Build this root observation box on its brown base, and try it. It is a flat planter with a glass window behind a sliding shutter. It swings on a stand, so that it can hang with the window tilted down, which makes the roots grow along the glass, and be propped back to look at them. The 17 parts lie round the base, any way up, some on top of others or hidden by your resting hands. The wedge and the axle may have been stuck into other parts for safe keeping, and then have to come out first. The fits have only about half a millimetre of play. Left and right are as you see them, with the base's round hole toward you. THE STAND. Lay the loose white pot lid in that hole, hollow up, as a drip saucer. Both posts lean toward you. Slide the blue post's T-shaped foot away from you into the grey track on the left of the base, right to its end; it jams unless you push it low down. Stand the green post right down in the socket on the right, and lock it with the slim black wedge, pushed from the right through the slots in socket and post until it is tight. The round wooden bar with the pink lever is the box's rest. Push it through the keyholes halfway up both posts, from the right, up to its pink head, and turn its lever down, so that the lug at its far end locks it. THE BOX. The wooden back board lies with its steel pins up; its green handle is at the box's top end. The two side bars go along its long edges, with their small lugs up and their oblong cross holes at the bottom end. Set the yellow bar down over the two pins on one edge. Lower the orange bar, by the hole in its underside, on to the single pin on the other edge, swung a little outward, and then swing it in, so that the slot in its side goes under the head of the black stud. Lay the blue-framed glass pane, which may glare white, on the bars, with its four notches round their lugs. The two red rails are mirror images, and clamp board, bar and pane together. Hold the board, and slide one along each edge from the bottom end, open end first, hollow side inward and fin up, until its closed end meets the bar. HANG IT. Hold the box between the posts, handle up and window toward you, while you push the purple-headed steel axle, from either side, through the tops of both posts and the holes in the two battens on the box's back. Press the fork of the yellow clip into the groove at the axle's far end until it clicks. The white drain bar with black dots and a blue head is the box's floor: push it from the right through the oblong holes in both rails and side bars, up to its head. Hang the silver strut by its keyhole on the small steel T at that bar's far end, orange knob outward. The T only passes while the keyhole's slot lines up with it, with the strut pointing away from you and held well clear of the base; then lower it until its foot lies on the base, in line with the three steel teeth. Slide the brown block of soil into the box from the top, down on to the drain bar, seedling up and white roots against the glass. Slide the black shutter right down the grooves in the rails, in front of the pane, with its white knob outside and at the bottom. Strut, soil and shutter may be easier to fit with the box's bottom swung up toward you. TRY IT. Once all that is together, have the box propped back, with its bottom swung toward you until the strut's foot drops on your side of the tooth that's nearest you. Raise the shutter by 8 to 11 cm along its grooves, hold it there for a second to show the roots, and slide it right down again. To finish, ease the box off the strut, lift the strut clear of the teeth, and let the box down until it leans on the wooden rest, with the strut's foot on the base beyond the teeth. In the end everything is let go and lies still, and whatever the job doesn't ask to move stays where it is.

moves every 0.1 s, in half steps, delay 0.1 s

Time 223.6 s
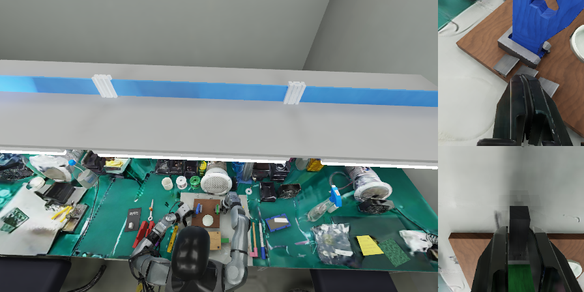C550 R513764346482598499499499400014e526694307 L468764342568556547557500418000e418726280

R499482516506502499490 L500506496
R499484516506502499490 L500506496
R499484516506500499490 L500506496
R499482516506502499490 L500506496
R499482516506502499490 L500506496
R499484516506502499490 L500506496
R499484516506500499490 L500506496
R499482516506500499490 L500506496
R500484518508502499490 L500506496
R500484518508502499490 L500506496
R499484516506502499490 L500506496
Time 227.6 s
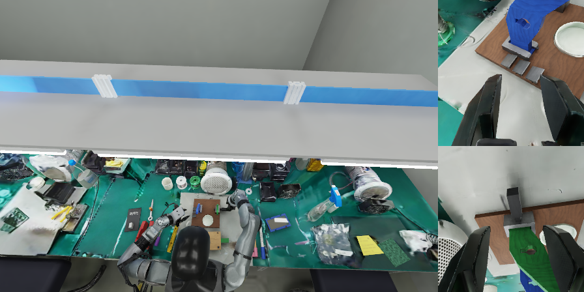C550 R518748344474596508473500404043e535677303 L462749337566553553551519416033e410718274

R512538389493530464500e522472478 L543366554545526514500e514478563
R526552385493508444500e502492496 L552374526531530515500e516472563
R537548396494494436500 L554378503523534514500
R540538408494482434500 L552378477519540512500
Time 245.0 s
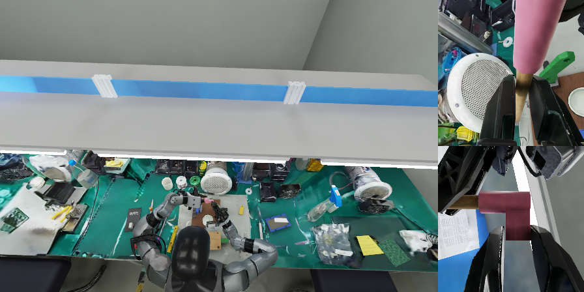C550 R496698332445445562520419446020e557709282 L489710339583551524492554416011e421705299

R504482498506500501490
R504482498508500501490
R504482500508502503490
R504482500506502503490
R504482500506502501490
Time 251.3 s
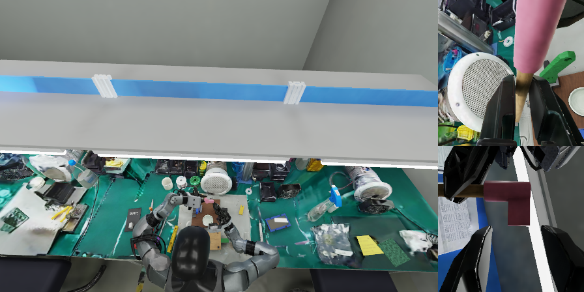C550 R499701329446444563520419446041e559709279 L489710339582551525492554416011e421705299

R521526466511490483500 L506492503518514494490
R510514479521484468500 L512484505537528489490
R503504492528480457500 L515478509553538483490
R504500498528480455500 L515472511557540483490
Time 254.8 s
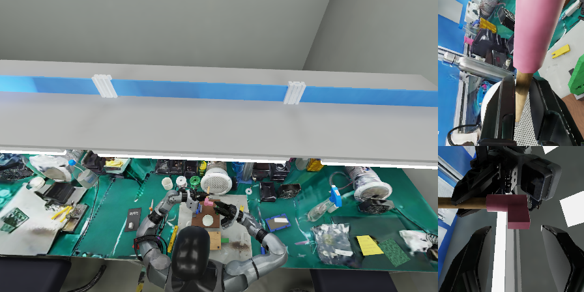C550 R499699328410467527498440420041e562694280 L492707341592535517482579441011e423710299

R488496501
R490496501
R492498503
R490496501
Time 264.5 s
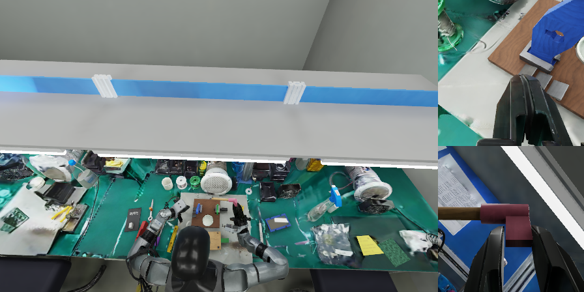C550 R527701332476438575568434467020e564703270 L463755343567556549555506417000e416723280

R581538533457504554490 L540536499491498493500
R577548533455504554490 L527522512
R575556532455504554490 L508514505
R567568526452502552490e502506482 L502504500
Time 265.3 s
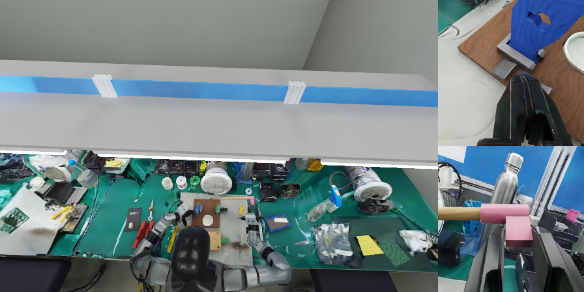C550 R550723342505485599596473491020e565703266 L469761341569555546557497418000e418727279

R507632489445498541490
R488636479449496535490
R477640472450496528490e489544487
R482592475467496517490e491532487
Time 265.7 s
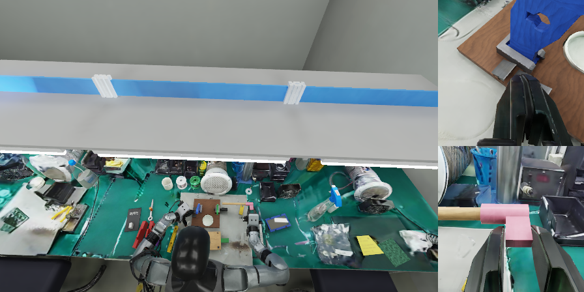C550 R551744341504517598600495497020e564706266 L469761341569556546557498418000e418727279

R493540489485498507490
hold
hold
hold
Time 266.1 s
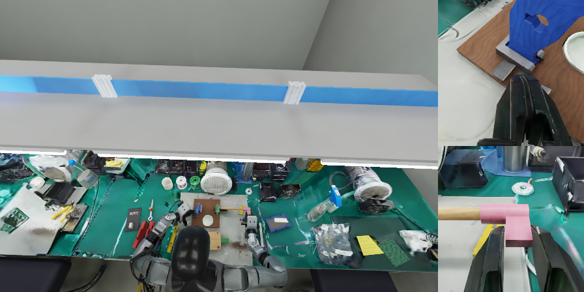C550 R549753339502528596600500498020e563710264 L469761341569555546557498418000e419727279

hold
L500504500
L500508500
L498512500
L496512500
L496512498
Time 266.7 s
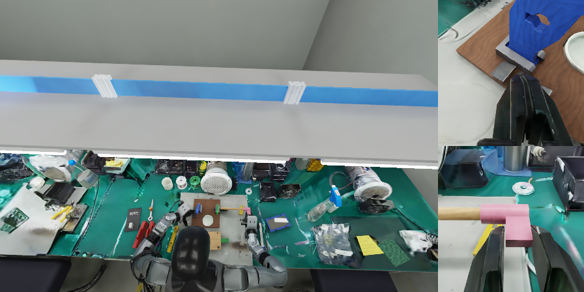C550 R549753339502528596600500498020e563710264 L469761342569555547557498418000e419728279

L496512496
L495514494496500502500
L495516492
L495516492
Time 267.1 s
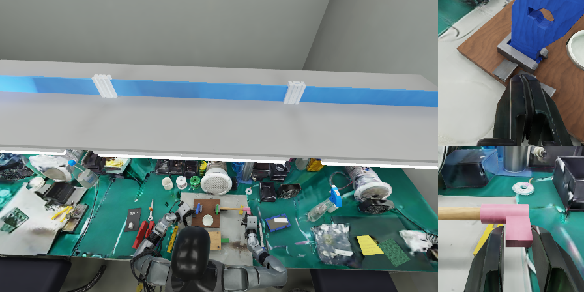C550 R549753339502528596600500498020e563710264 L469762342569555547557499418000e419728279

L495514494
L495514492
L495516492494498503500
L495516492
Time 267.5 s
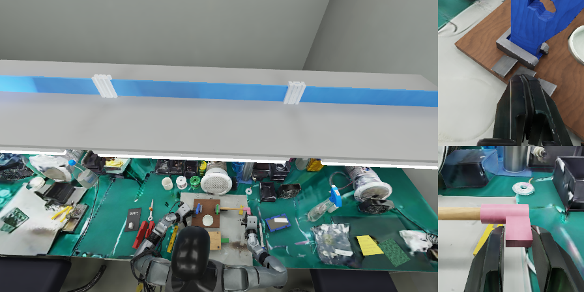C550 R549753339502528596600500498020e563710264 L469763342569556547557499418000e419728279

L495516492494498503500
L495516492494500503500
L495516490494500503500
L495516492494500503500
L493516493494498503500
L493516493494498503500
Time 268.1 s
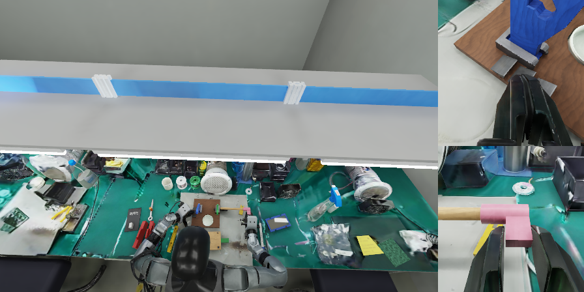C550 R549753339502528596600500498020e563710264 L469764342569556547557499418000e419728279

L493516491492498503500
L493516491492500503500
L495516490492500503500
L493516491494498503500
L493516491494498503500
L493516491494498503500
L493516491492500503500
L493516491492500503500
L493516491492498503500
L493516493494498503500
L493516491494498503500
L493516491494498503500
L493516491492500503500
R498500500 L495516490492500503500
R494498499 L493516491492498503500
R492498499 L493516491494498503500
R490500499 L493516491494498503500
R494502499 L493516491494498503500
R494502501 L493516491492500503500
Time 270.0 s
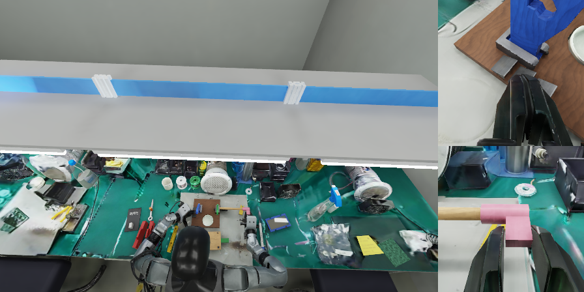C550 R548752339502527596600500498020e563710264 L469764342569556547557499418000e419728279

R494502501 L495516490492500501500
R496502500 L493516491492498503500
R496502500 L493516491494498503500
R496502500 L493516491494498503500
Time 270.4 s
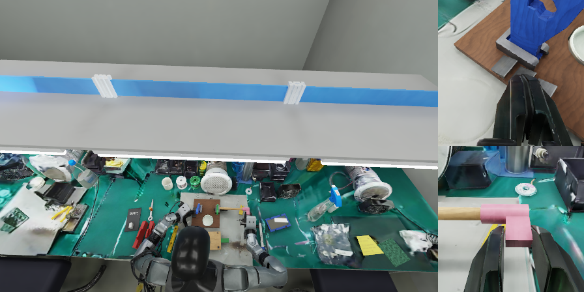C550 R548752339502527596600500498020e563710264 L469764342569556547557499418000e419728279

L493516491494498503500
L493516491492500503500
L493516491492500503500
L493516491492498503500
L493516491494498503500
L493516491494498503500
L493516491494500503500
L493516491492500503500
R498500500 L493516491492498503500
R496500500 L493516491492498503500
R494500501 L493516491494498503500
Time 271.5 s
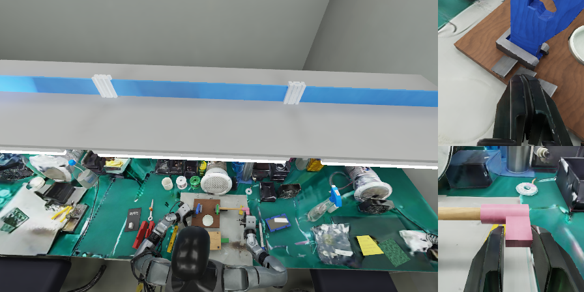C550 R547753339501528596600500498020e563710264 L469764342569556547557499418000e419728279

R494500501 L493516491494498503500
R494500501 L493516491494498503500
R494500501 L493516491492500501500
R494500499 L493516489492500501500
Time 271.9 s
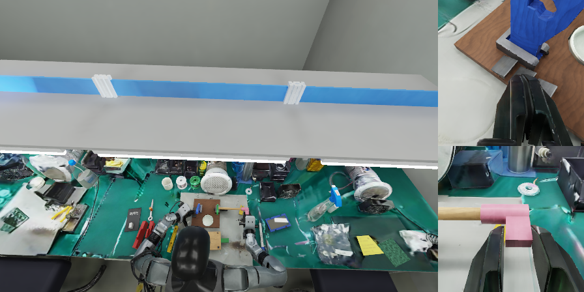C550 R546752339501528596600500498020e563710265 L469764342569556547557499418000e419728279

R494500499 L493516491492498503500
R492500501 L493516491492498503500
R492500501 L493516491492498503500
R490500501 L493516491494498503500
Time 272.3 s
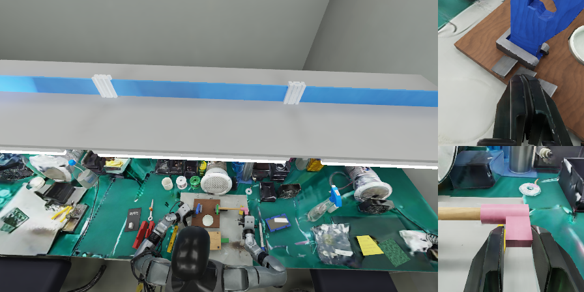C550 R546752339502527596600500498020e563710265 L469764342569556547557499418000e419728279

R488500499 L493516491494498503500
R486502501 L493516491492498503500
R486502501 L493516491492500503500
R488502501 L493516491492500503500
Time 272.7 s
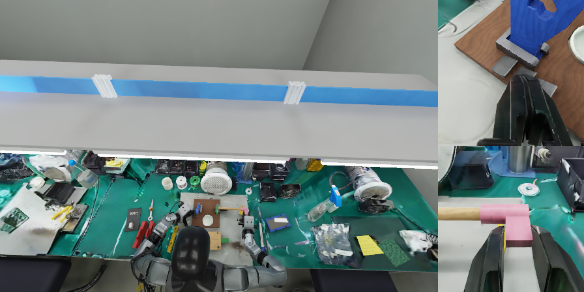C550 R545752339503527596600500497020e563711265 L469764342569556547557499418000e419728279

R490502501 L493516491492498503500
R490502501 L493516491494498503500
R490502501 L493516491494498503500
R490502501 L493516491494498503500
R490502501 L495516488492500501500
R490502501 L495516488492500501500
R490502501 L493516491492498503500
R490502499 L493516491494498503500
R490502499 L493516491494498503500
R490502499 L493516491492500503500
R490502499 L493516491492500503500
R494502501 L493516491492498503500
R500502502498496502490 L493516491494498503500
R498502502 L493516491494498503500
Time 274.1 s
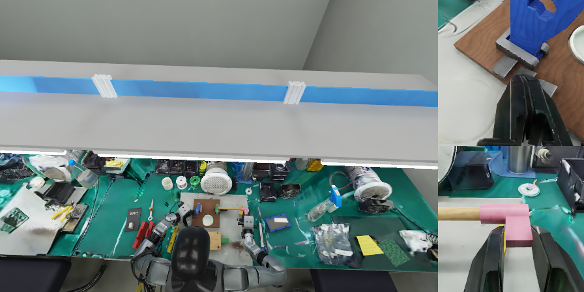C550 R544752339502527596600500498020e563711265 L469764342569556547557499418000e419728279

R508500501 L493516491494500503500
R508500501 L495516488492500501500
R506498503 L493516491492498503500
R506498501 L493516491492498503500
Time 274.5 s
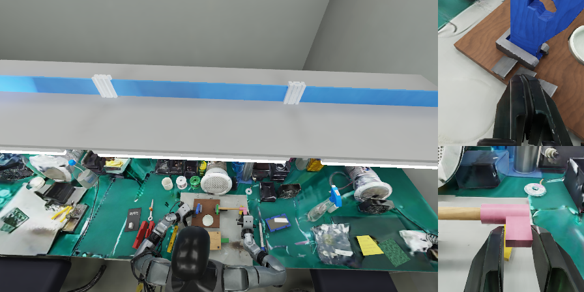C550 R543752339500528596600500500020e563711265 L469764342569556547557499418000e419728279

R508496499 L493516491492498503500
R508496497 L493516491492498503500
R510496497 L493516491494498503500
R510498495 L493516491494498503500
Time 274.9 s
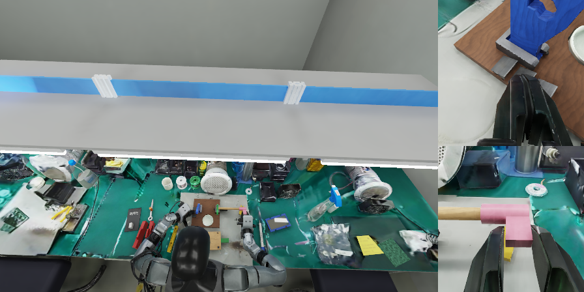C550 R543752339500528596600500500020e563711265 L469764342568556547557499418000e419728279

R510500495 L493516491492500501500
R510502495 L495516488492500501500
R510504497 L493516491492498503500
R510506499 L493516491492498503500
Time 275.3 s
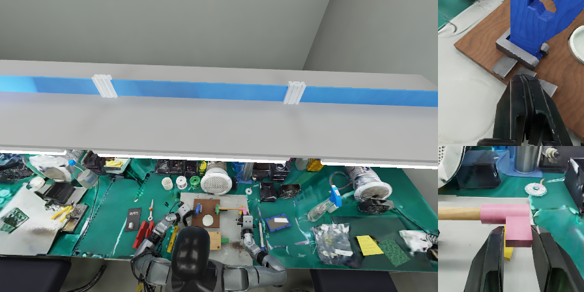C550 R543752339500528596600500500020e563711265 L469764342569555547557499418000e419728279

R510506501 L493516491492498503500
R510504503 L493516491492498503500
R510502503 L493516491492498503500
R510500503 L493516491494498503500
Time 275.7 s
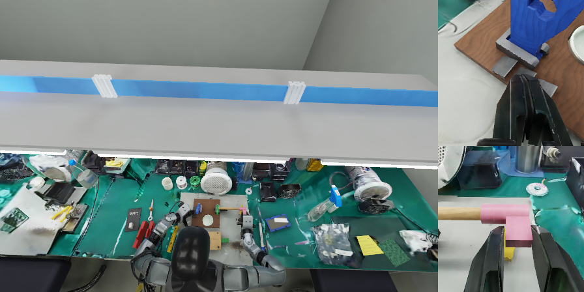C550 R543753339499528596600501500020e562711265 L469764342569556547557499418000e419728279

R510496503 L493516491494498503500
R510496499 L493516491492500501500
R512494497 L495516488492500501500
R512494495 L493516491492498501500
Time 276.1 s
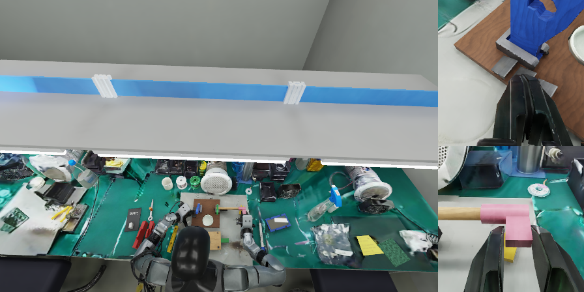C550 R542752339499528596600501501020e562711266 L469764342569556547557499418000e419728279

R511494493 L493516491492498503500
R511498493 L493516491492498503500
R511500493 L493516491492498503500
R510504495 L493516491492498503500
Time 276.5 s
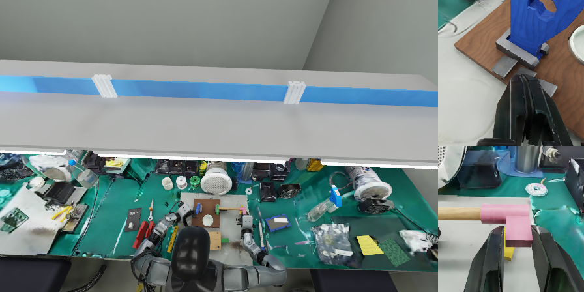C550 R543752339500528596600500500020e563710265 L469764342569555547557499418000e419728279

R510508495 L493516491492498503500
R510508499 L493514491494498503500
R510508501 L493514491494500503500
R510506501 L493514491
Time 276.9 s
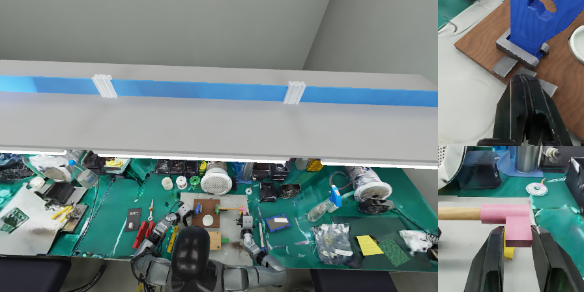C550 R543753339500528596600501500020e562711265 L469764342568556547557499418000e419728279

R510504503 L493514491494500501500
R510502505 L493516491494498501500
R510502503 L493516491494498503500
R510500499 L493516491492498503500
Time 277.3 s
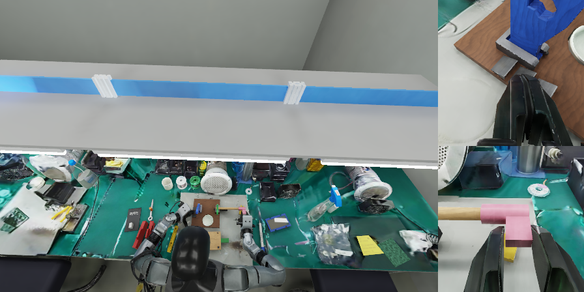C550 R542753339499527596600501501020e562711265 L469764342569555547557499418000e419728279

R510498495 L493516491492500503500
R508498495 L495514490494500503500
R508498495 L495514490494500503500
R508500497 L493514491494498503500
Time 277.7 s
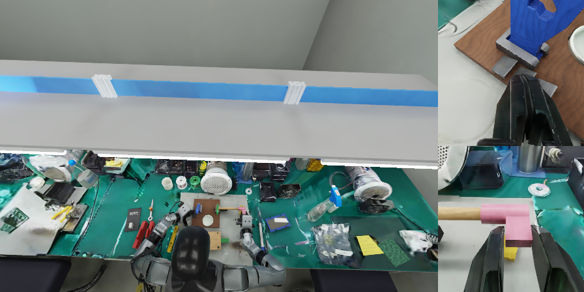C550 R542752339499528596600501500020e562711266 L469764342569555547557499418000e419728279

R510500497 L495514490494498503500
R510500497 L495514490494500503500
R510500497 L493514491494500501500
R510500499 L493516491492500501500
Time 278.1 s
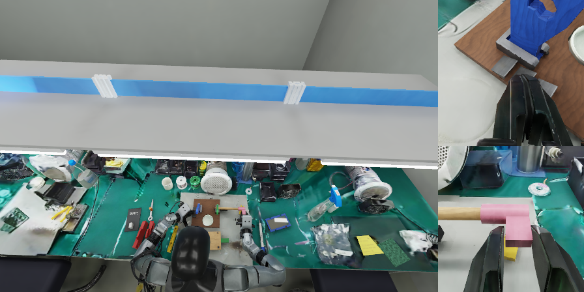C550 R542752339500528596600501500020e562711266 L469764342568556547557499418000e419728279

R510500499 L493516491492500503500
R510500497 L493516491492498503500
R510500497 L493514491494498503500
R510500499 L495514492494498503500
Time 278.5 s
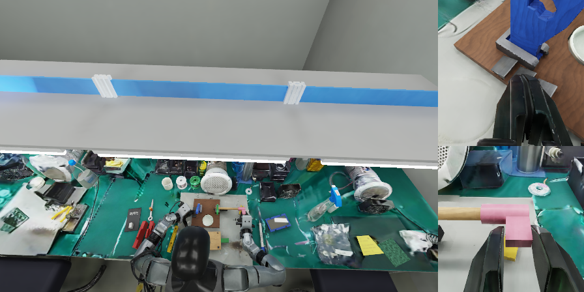C550 R542752339500528596600501500020e562711266 L469764342569555547557499418000e419728279

R510500499 L495514492494500503500
R510500497 L493514491494500503500
R510500497 L495514490494500503500
R510500499 L495514490494500503500
R498500498 L493514491494500503500
R486500499 L493514491494500503500
R480500500 L493516491492498503500
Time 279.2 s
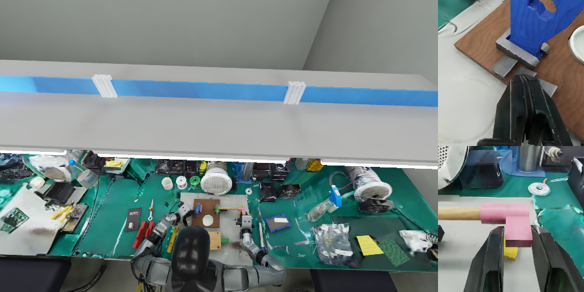C550 R542753339500528596600501500020e562711266 L469764342569555547557499418000e419728279

R478500500 L493516491492498503500
R476500498 L493514491494500503500
R472500498 L493514491494500503500
R482500500 L495514492494500503500
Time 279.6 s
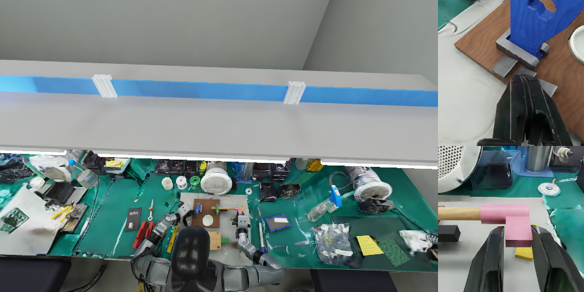C550 R536753339500528596600501500020e561714267 L469764342568555547557499418000e419728279

R484500499 L493516491492500503500
R482500500 L493516491492500503500
R478500500 L495514490494500503500
R480500500 L495514490494498503500
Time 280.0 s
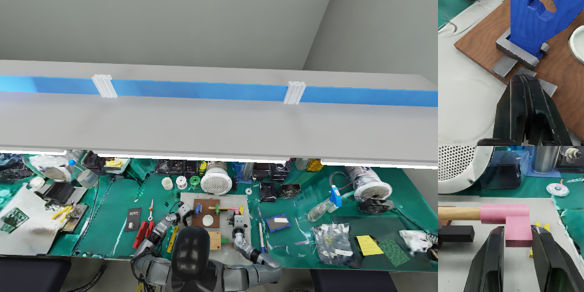C550 R531752339500528596600501500020e560715268 L469764342569555547557499418000e419728279

R482500500 L495514490494498503500
R484500499 L495514490494500501500
R486500499 L493516491494500501500
R486500499 L493516491494500501500
